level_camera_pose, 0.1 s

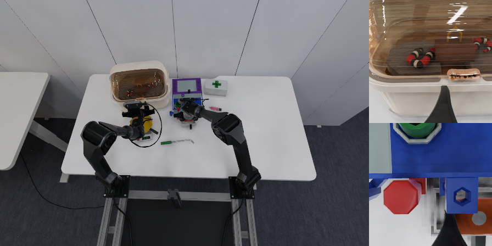R 8 1025 555, -1 97 26, 100 0 4, 51. L -259 910 581, -11 35 93, 99 1 12, 57. Camera 1079, -1 89 45, 100 2 0
R502756389499597526600500504051 L435727395489535593599501512057

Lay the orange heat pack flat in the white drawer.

R502762389499597525600501504011 L435727395489535593599500512058
